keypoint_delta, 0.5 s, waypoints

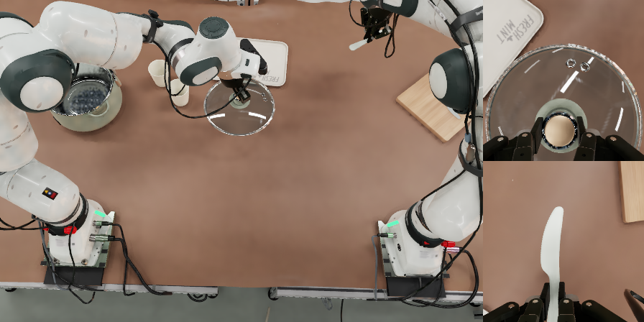R 448 960 895, 1 100 0, 52 -1 -85, 14. L 12 1011 692, 20 97 12, 53 -1 -85, 43. Camera 1180, 1 91 41, 100 -2 0

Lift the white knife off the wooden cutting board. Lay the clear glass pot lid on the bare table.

R500498496506500488492500512 L589510489479500535523499467
